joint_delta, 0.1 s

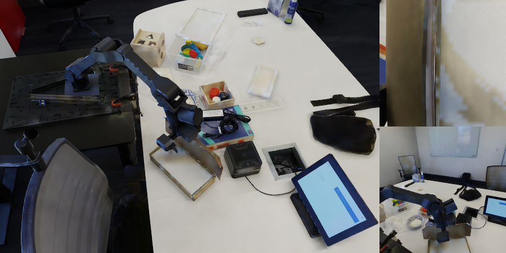R joints -45 139 109 -46 -2 14, 369 -368 153, 19 -16 -97, -85 -51 -9, 86. Camera 243 -975 1045, 14 60 -79, 97 -22 1

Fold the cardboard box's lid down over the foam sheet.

R465486469515498458500
